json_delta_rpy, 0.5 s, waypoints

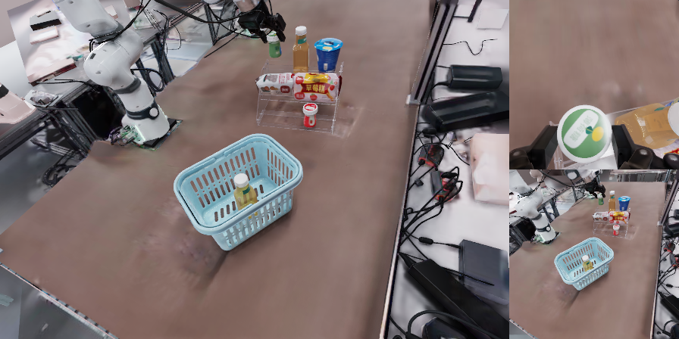R 430 375 273, 19 46 -87, 98 -8 17, 56. Camera 878 -606 743, -37 56 -74, 90 42 -13

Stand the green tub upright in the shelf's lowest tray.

{"arm": {"position": {"x": 56.2, "y": -162.5, "z": -6.5}, "grip": 0.25}}
